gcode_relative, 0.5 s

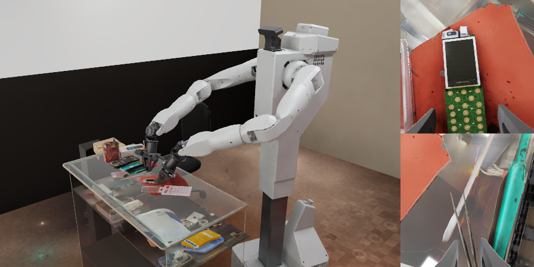R 796 -63 13, 25 27 -93, 54 -84 -10, 19. L 772 85 17, 54 -21 -82, -44 -89 -6, 56. Base. Camera 1179 1668 860, -35 -87 -34, -93 37 0

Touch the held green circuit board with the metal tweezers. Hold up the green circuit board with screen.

T1 G91 G1 X-0.5 Y2.5 Z0.4 A0.1 B-0.1 C0.1 S0.0
T2 G91 G1 X0.3 Y-1.0 Z-1.1 A0.2 B0.0 C-0.2 S22.4
